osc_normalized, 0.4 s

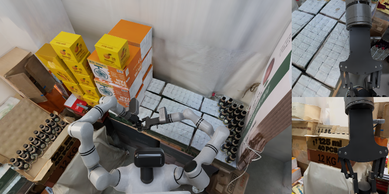R 337 33 212, 0 92 -39, 100 0 -1, 34. L 336 44 238, 0 -47 -88, -100 0 0, 24. Camera -141 -12 1303, 54 1 -84, -3 -100 -2

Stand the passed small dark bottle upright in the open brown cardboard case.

[-0.002, 0.000, -0.001, 0.002, -0.011, 0.001, -0.88, -0.001, 0.002, -0.002, 0.000, 0.000, 0.000, 0.98]
